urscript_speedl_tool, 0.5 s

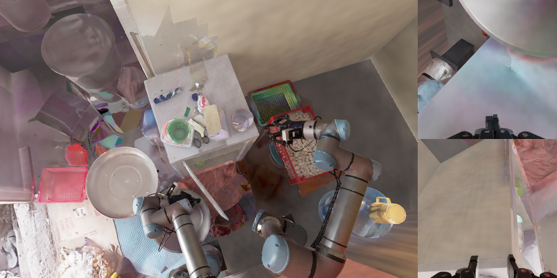R 266 1062 334, -74 65 21, -19 10 -98, 38. L -52 1317 32, 86 51 8, -39 52 76, 1. Camera 1705, 0 96 26, 100 0 0

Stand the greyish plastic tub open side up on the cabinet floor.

speedl(in_tool([-0.058, 0.008, -0.007, -0.02, -0.01, -0.06]), a=5) # right
rq_move(145) # right
speedl(in_tool([0.000, 0.000, 0.000, 0.00, 0.00, 0.00]), a=5) # left
rq_move(253) # left
